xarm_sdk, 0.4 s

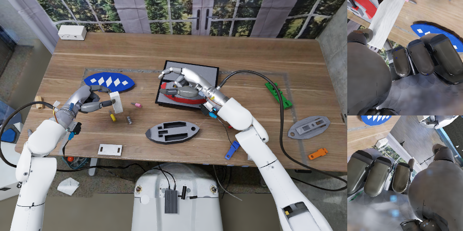R 510 36 270, -13 95 -29, -99 -10 11, 44, tips -70 -138 228, -70 -194 229, -31 -144 132, -12 -150 120, 3 -158 114. L 502 230 200, 18 -77 -62, 87 42 -27, 22, tips -65 149 220, -65 180 221, -29 146 128, -12 151 120, 5 160 111. Camera 121 -9 855, 42 1 -91, 0 -100 -2
right.set_servo_cartesian([510.0, 36.4, 270.3, 158.4, 72.0, -104.9])
right.set_gripper_position(391)
right.move_thumb(-70.2, -137.7, 228.3)
right.move_index(-70.5, -194.0, 229.1)
right.move_middle(-31.1, -144.4, 131.6)
right.move_ring(-12.2, -150.1, 119.5)
right.move_little(2.7, -158.0, 114.4)
left.set_servo_cartesian([501.6, 230.0, 200.3, -156.2, 47.7, 134.0])
left.set_gripper_position(194)
left.move_thumb(-64.7, 148.9, 220.1)
left.move_index(-64.6, 180.4, 221.0)
left.move_middle(-29.2, 145.9, 128.5)
left.move_ring(-11.5, 151.3, 120.5)
left.move_little(4.6, 160.3, 111.3)

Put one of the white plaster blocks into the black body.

right.set_servo_cartesian([507.8, 49.6, 265.9, 156.8, 72.2, -106.5])
right.set_gripper_position(390)
left.set_servo_cartesian([515.8, 167.6, 233.7, -136.2, 71.7, 147.9])
left.set_gripper_position(0)
